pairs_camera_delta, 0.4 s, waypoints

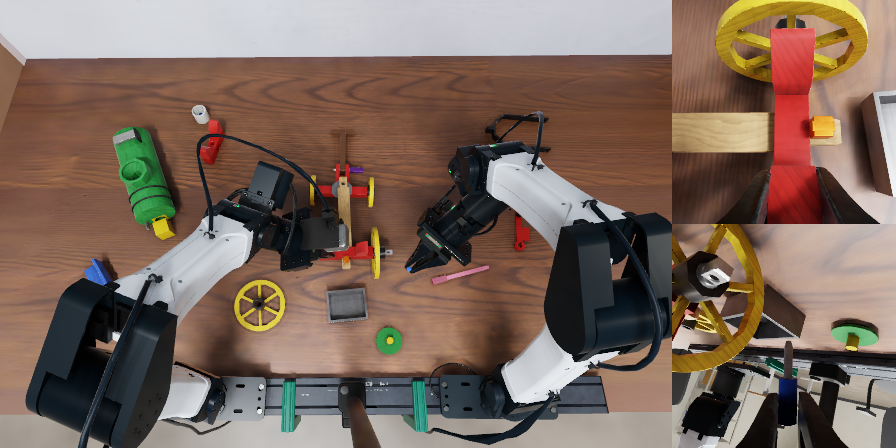R 138 71 703, -58 63 52, 75 66 4, 7. L -15 46 733, 65 24 72, 3 94 -33, 20. Camera 794, 0 -34 -94

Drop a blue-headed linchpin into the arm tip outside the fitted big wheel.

R: position x=-9 y=-35 z=+2 rotation rx=-15.8 ry=+3.0 rz=+12.8 grip=-7 | L: position x=+0 y=+0 z=+0 rotation rx=+0.0 ry=-0.1 rz=-0.1 grip=-15
